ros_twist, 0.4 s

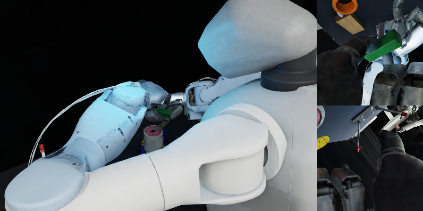R 459 2 163, 3 73 -68, -100 3 -1, 70, tips -63 -52 201, -61 -133 201, -27 -76 98, -7 -80 92, 11 -87 83. L 352 47 287, 22 -41 -89, 51 -72 46, 12, tips -44 85 193, -44 107 194, -22 76 100, -3 78 94, 16 85 83. Camera -194 547 797, 63 -56 -55, -66 -75 0

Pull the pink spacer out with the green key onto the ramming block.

right_twist: {linear: {x: 0.040, y: -0.069, z: -0.108}, angular: {x: -0.07, y: 0.04, z: -0.65}}
right_gripper: {position: 0.073}
right_thumb: {thumb_x: 0.000, thumb_y: 0.000, thumb_z: 0.000}
right_index: {index_x: 0.000, index_y: 0.000, index_z: 0.000}
right_middle: {middle_x: 0.000, middle_y: 0.000, middle_z: 0.000}
right_ring: {ring_x: 0.000, ring_y: 0.000, ring_z: 0.000}
right_little: {little_x: 0.000, little_y: 0.000, little_z: 0.000}
left_twist: {linear: {x: 0.000, y: 0.000, z: 0.000}, angular: {x: 0.00, y: 0.00, z: 0.00}}
left_gripper: {position: 0.000}
left_thumb: {thumb_x: 0.000, thumb_y: 0.000, thumb_z: 0.000}
left_index: {index_x: 0.000, index_y: 0.000, index_z: 0.000}
left_middle: {middle_x: 0.000, middle_y: 0.000, middle_z: 0.000}
left_ring: {ring_x: 0.000, ring_y: 0.000, ring_z: 0.000}
left_little: {little_x: 0.000, little_y: 0.000, little_z: 0.000}
